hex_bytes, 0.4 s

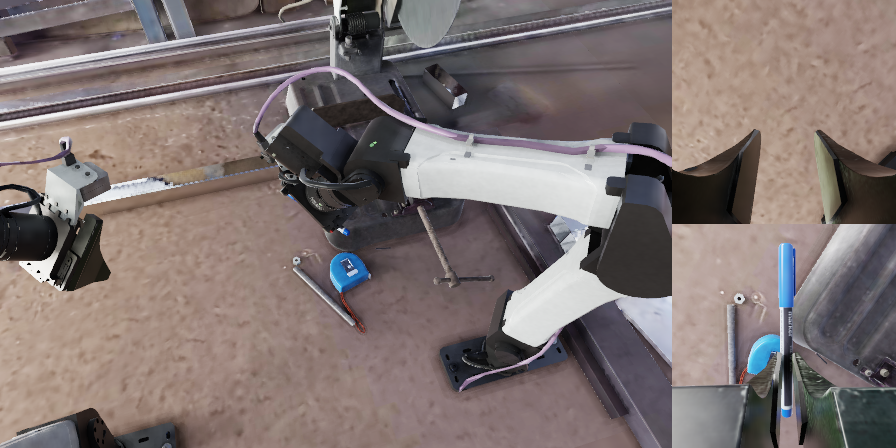R -18 564 384, -33 82 48, 65 -17 74, 9. L -349 552 289, 34 83 44, 82 -4 -57, 44. Camera 717, 0 84 54, 100 0 0

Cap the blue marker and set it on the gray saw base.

89994A88565A744B2BFFF8037FB8028017F48027F4
